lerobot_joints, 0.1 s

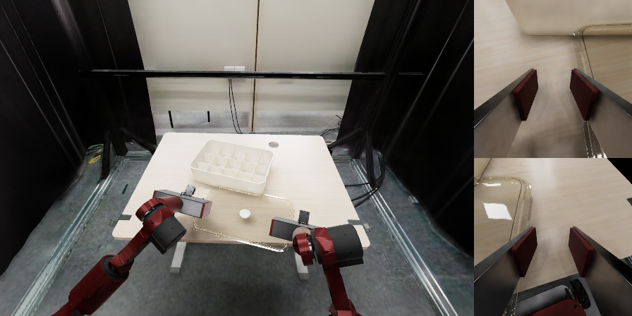R joints 115 -106 -109 -105 -34 97 25, 499 -196 30, 65 -25 -72, -32 -95 4, 38. L joints -105 -97 141 -109 19 86 -31, 606 145 28, 68 -18 -71, -29 -96 -3, 38. Torso joints 349. Camera 92 2 636, 78 0 -63, 0 -100 0
{"right_j1.pos": 115.3, "right_j2.pos": -105.7, "right_j3.pos": -109.5, "right_j4.pos": -105.2, "right_j5.pos": -33.9, "right_j6.pos": 96.8, "right_j7.pos": 24.7, "right_grip.pos": 41, "left_j1.pos": -104.5, "left_j2.pos": -96.8, "left_j3.pos": 141.1, "left_j4.pos": -109.1, "left_j5.pos": 19.2, "left_j6.pos": 86.5, "left_j7.pos": -30.8, "left_grip.pos": 41, "t1.pos": 349.4}

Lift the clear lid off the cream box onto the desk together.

{"right_j1.pos": 115.1, "right_j2.pos": -105.7, "right_j3.pos": -109.3, "right_j4.pos": -105.0, "right_j5.pos": -33.4, "right_j6.pos": 96.1, "right_j7.pos": 25.2, "right_grip.pos": 45, "left_j1.pos": -104.4, "left_j2.pos": -97.2, "left_j3.pos": 140.8, "left_j4.pos": -108.6, "left_j5.pos": 18.9, "left_j6.pos": 85.7, "left_j7.pos": -31.1, "left_grip.pos": 45, "t1.pos": 349.4}
